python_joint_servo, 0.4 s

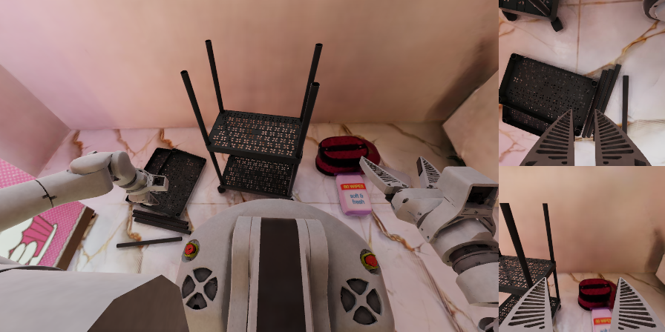R joints -127 3 9 -164 4 -17 6, 339 -263 539, 94 -1 -35, 0 -100 2, 119. L joints 58 77 28 -107 14 32 -48, 365 479 222, 18 13 -98, -98 -10 -19, 35. Base. Head 5 56. Camera 39 32 950, 56 9 -82, 7 -100 -6
right.servo_j([-2.221, 0.060, 0.152, -2.860, 0.078, -0.297, 0.105])
right.gripper.move(0.119)
left.servo_j([1.020, 1.349, 0.481, -1.870, 0.246, 0.560, -0.843])
left.gripper.move(0.035)
base.move(0.000, 0.000, 0.000)
head.move(0.096, 0.970)

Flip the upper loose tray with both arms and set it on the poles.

left.servo_j([0.720, 1.106, 0.831, -1.575, 0.744, 0.429, -1.054])
left.gripper.move(0.036)
head.move(0.096, 0.968)
